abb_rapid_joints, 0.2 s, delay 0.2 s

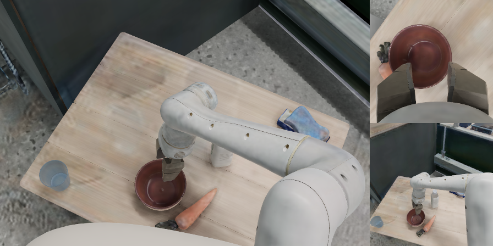R joints 4 46 49 83 -18 65 -61, 512 97 111, -18 22 -96, 92 38 -9, 49. Camera 105 -13 1272, 42 6 -90, 13 -99 0
MoveAbsJ [4.1,46.0,49.1,83.5,-17.7,65.1,-60.7], vmax, fine, tool0;
g_MoveTo 48.8;

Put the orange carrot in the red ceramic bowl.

MoveAbsJ [-16.3,39.1,66.5,106.6,-39.0,56.4,-69.8], vmax, fine, tool0;
g_MoveTo 49.9;
